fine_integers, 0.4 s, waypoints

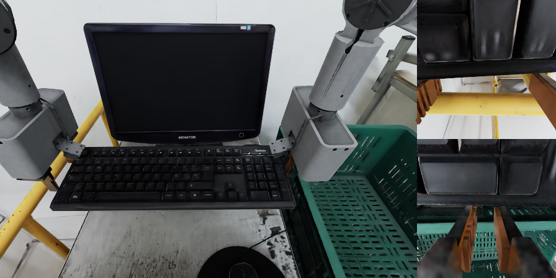R 558 -166 167, 10 -1 -99, 99 1 10, 12. L 553 299 164, 0 13 -99, -100 -3 0, 64. Base. Camera 296 0 481, 75 1 -66, 0 -100 -1
55820,-16593,16705,21492,21729,983,1231,55310,29939,16442,-21834,21242,1372,6416,0,0,0

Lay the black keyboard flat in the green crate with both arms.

55825,-16597,16707,21485,21733,983,1187,55275,29915,16392,-21849,21218,1372,6241,-18,-4,-12
